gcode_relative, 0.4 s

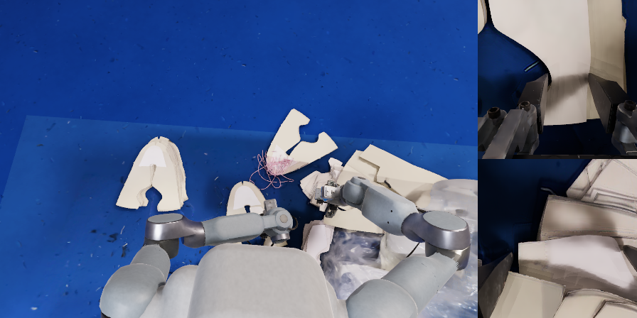R 409 -303 15, 12 15 -98, 99 -5 11, 99. L 253 -91 24, -1 -1 -100, 26 -97 0, 36. Camera 61 27 1447, 33 2 -94, 7 -100 1

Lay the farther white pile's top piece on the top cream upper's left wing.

T1 G91 G1 X-0.8 Y0.4 Z0.4 A0.0 B0.0 C0.0 S89.8
T2 G91 G1 X0.5 Y-0.5 Z-0.1 A-0.1 B-0.3 C0.1 S46.5
